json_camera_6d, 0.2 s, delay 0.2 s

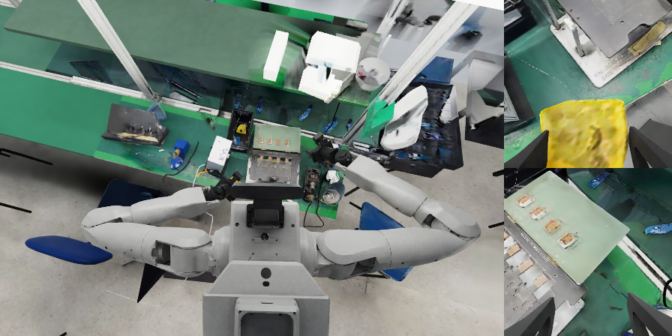R 291 -99 1272, -45 -32 83, 77 -61 18, 60. L -87 85 1304, 36 -17 92, 71 68 -15, 64. Camera 1436, -1 -30 -95
{"right": {"position": [0.291, -0.099, 1.272], "rotation": [-0.450, -0.724, -0.523, 0.772, -0.610, 0.180], "gripper": 0.060}, "left": {"position": [-0.087, 0.085, 1.304], "rotation": [0.602, -0.711, -0.364, 0.714, 0.683, -0.153], "gripper": 0.064}}

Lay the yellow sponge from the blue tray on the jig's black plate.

{"right": {"position": [0.289, -0.098, 1.272], "rotation": [-0.449, -0.724, -0.523, 0.767, -0.613, 0.190], "gripper": 0.060}, "left": {"position": [-0.027, 0.056, 1.315], "rotation": [0.604, -0.704, -0.373, 0.707, 0.690, -0.157], "gripper": 0.059}}
